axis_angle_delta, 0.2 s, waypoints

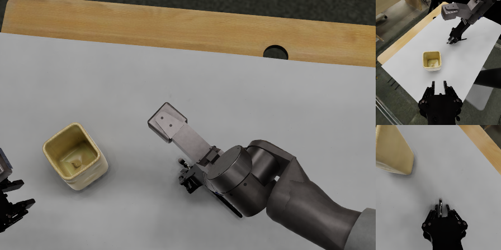R 384 -7 14, 24 30 -92, 79 -61 0, 25. L 283 256 142, 39 -47 -79, -77 -64 0, 28. Camera 149 -23 1087, 28 3 -96, 11 -99 0

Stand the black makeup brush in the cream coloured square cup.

right position: -0.3 0.0 -0.3; rotation: 0.06 0.98 0.18 0.5; gripper: 0.0
left position: -0.1 0.1 0.0; rotation: -0.72 -0.48 -0.51 0.3; gripper: 3.0
